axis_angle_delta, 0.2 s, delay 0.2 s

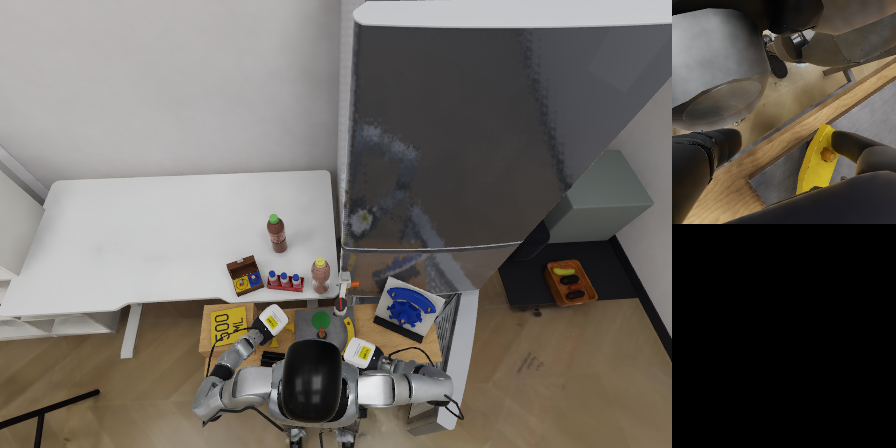R 127 -95 -48, -15 33 -93, 40 88 25, 72, tips -18 80 195, -20 166 201, -18 100 111, -38 101 108, -57 105 101. L 248 172 -54, 11 0 -99, 77 -63 8, 46, tips 10 90 194, 11 152 198, 12 102 112, 31 108 109, 50 113 101. Camera -126 -32 1278, 53 0 -85, 4 -100 2

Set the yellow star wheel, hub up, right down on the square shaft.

right position: -2.2 -0.4 5.2; rotation: 1.00 0.06 -0.08 9.6; gripper: 8.0; thumb: 0.0 0.0 0.0; index: 0.0 0.0 0.0; middle: 0.0 0.0 0.0; little: 0.0 0.0 0.0
left position: -0.8 -1.6 4.4; rotation: -0.69 0.73 -0.03 11.9; gripper: 0.0; little: 0.0 0.0 0.0
